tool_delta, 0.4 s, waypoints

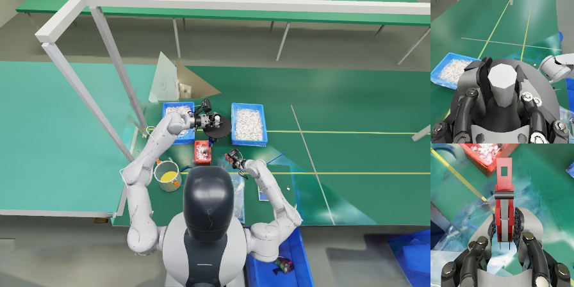R 149 1211 640, -52 68 52, 72 1 70, 24. L 46 815 682, 95 21 25, 25 0 -97, 27. Camera 1408, 2 84 55, 100 -2 0

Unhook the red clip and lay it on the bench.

R408507584500456500476 L500500500500500500473
